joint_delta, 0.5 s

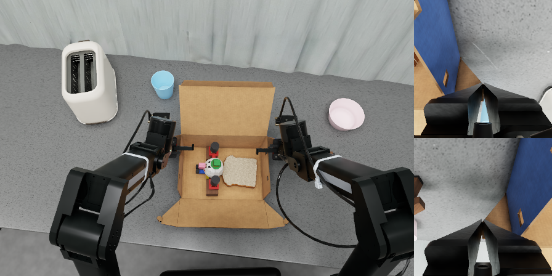R joints 13 108 52 -2 8 12, 404 -184 85, 50 -1 -86, 3 100 0, 2. L joints -16 110 57 -5 -7 -12, 415 161 88, 50 -2 -87, 3 100 0, 3. Camera 60 52 956, 40 -2 -92, -2 -100 1

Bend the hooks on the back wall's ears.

R536515527459579653498 L470514524465430355497
